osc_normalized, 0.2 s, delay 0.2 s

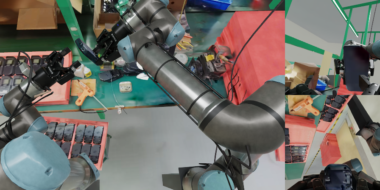R 487 107 404, -41 76 -51, -91 -36 20, 51. L 501 189 403, 56 -81 20, -82 -52 23, 87. Camera 69 -2 1035, 37 -8 -92, -8 -100 5

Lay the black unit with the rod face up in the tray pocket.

[0.000, 0.000, 0.000, 0.000, 0.000, 0.000, 0.73, -0.004, -0.001, 0.001, 0.000, 0.000, 0.000, -1.00]
